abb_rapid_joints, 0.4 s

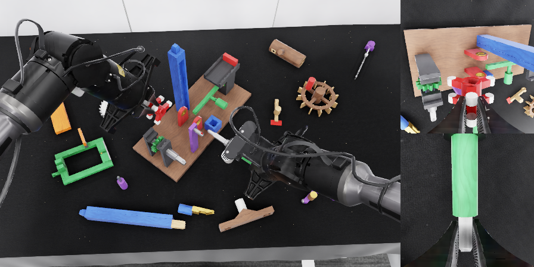R joints 41 88 -49 -21 40 4, 264 -125 56, 36 5 -93, 74 -62 25, 11. L joints -30 94 -89 -8 65 -76, 340 90 186, 26 -31 -91, 70 -59 40, 9. Camera 2 -3 704, 47 0 -88, -4 -100 -2
T_ROB_R: MoveAbsJ [41.0,87.5,-49.3,-20.7,40.3,4.5], vmax, fine, tool0;
T_ROB_R: g_MoveTo 10.7;
T_ROB_L: MoveAbsJ [-30.0,94.0,-88.7,-7.8,65.5,-76.4], vmax, fine, tool0;
T_ROB_L: g_MoveTo 9.0;

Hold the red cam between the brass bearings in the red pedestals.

T_ROB_R: g_MoveTo 0.0;
T_ROB_L: MoveAbsJ [-36.4,105.0,-99.9,-2.6,67.0,-86.4], vmax, fine, tool0;
T_ROB_L: g_MoveTo 0.0;
